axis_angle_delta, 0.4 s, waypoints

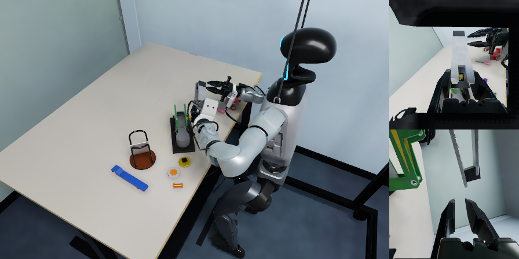R 293 -49 201, 82 52 26, -21 -14 97, 20. L 261 86 198, 62 -76 -17, -75 -53 -40, 34. Camera -94 711 843, 35 -59 -73, -86 -52 1

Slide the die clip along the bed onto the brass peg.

right position: -0.7 -1.8 -2.0; rotation: 0.47 0.84 0.29 30.6; gripper: 2.0
left position: -8.2 9.8 -7.0; rotation: 0.02 0.85 0.53 24.0; gripper: 0.0
